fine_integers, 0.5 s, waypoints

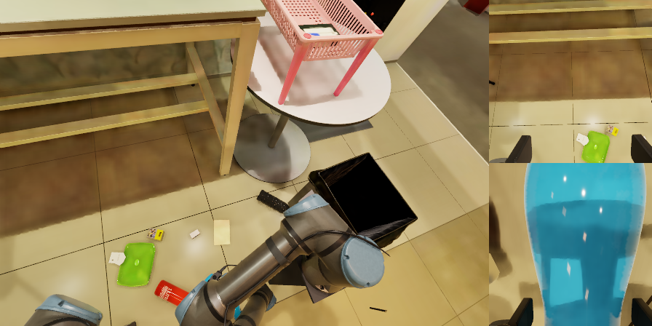R -7 -84 39, -18 6 -98, 41 -90 -14, 87. L 371 439 1053, 48 0 -88, -2 -100 -1, 88. Camera 86 -14 1394, 40 -29 -87, -34 -93 15
-671,-8411,3910,-29556,-6599,2532,8743,37052,43887,105336,-30394,293,-7776,8756

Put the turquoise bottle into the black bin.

-858,-8342,3310,-29559,-6631,2538,8324,37053,43887,105336,-30394,293,-7775,8760
